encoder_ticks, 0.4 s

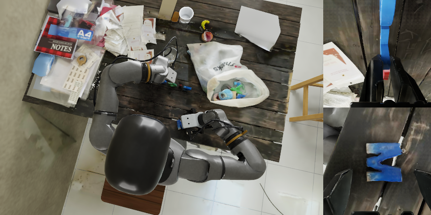R joints -23 -75 45 -29 11 8 62, 139 -120 21, -20 44 -87, 92 39 -2, 74. L joints -100 25 -105 13 -32 67 -63, 299 87 48, 0 27 -96, -100 -1 0, 9. Camera 60 -26 800, 15 4 -99, 26 -97 0
1791,1191,2565,1714,2176,2136,2749,74,908,2338,857,2190,1688,2806,1330,9

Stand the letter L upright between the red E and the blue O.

1795,1211,2580,1741,2148,2122,2742,75,929,2330,862,2197,1690,2806,1348,0
